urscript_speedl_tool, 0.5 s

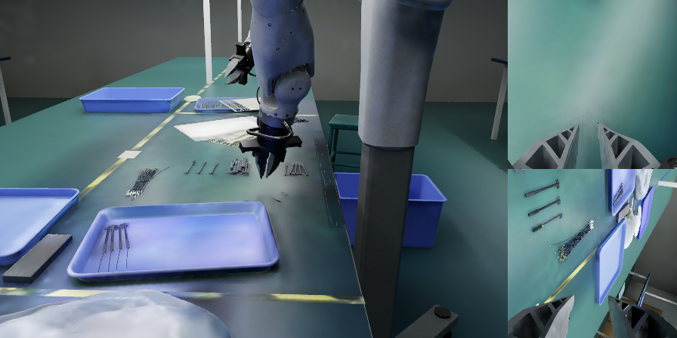R -80 185 1308, -47 41 -78, -3 -89 -45, 22. L 25 356 938, -16 94 29, 92 4 38, 12. Camera 398, 0 34 94, 100 1 0

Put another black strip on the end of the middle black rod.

speedl(in_tool([0.000, 0.000, 0.000, 0.00, 0.00, 0.00]), a=5) # right
rq_move(186) # right
speedl(in_tool([-0.041, 0.062, -0.042, -0.01, 0.01, -0.16]), a=5) # left
rq_move(220) # left
